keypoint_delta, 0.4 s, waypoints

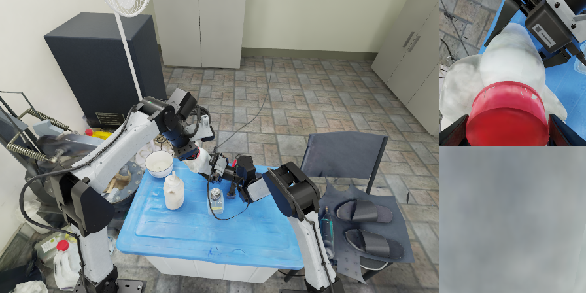R -53 694 564, -91 2 41, 36 -41 84, 73. L -87 548 508, 24 91 34, 38 24 -89, 55. Camera 791, 1 72 69, 100 -2 0

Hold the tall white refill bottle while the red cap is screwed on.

R499501498514483532484516465 L500502500481503501510498494
